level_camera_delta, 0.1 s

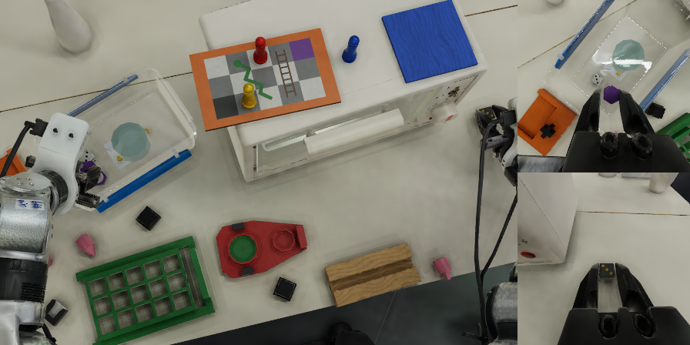R 337 800 301, -23 51 83, 96 0 26, 20. L -232 763 209, 15 87 47, 95 1 -32, 20. Camera 819, 0 97 26, 100 0 0

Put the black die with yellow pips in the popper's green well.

R500492501500500500480 L500500500500500500480
